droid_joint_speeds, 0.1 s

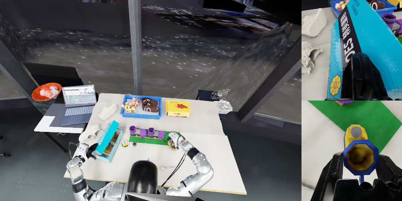R joints -119 -72 118 -3 97 40 7, 347 -171 117, 45 19 -87, 64 -75 17, 41. L joints 7 50 61 -10 -30 45 -67, 250 348 177, 90 -32 -29, -33 -94 1, 0. Camera -85 -15 1019, 67 5 -74, 11 -99 3

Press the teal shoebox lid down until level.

[2.35, 0.19, -3.39, 0.73, 0.29, 1.23, -1.68, 1.00, 0.08, -0.22, -0.43, -0.37, 0.09, 0.01, 0.24, 1.00]
